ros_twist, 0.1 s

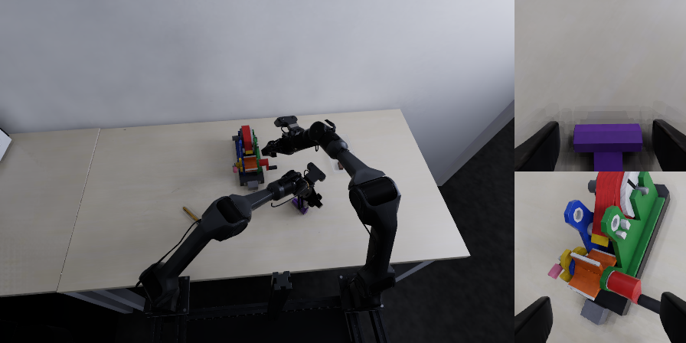R 444 -42 181, 30 61 -74, 49 -76 -42, 78. L 355 -182 18, 29 -38 -88, -80 -60 0, 69. Camera -173 20 1005, 54 0 -84, -2 -100 -1

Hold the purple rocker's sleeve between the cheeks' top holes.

right_twist: {linear: {x: 0.000, y: 0.000, z: 0.000}, angular: {x: 0.00, y: 0.00, z: 0.00}}
right_gripper: {position: 0.077}
left_twist: {linear: {x: 0.000, y: 0.000, z: 0.000}, angular: {x: 0.00, y: 0.00, z: 0.00}}
left_gripper: {position: 0.070}
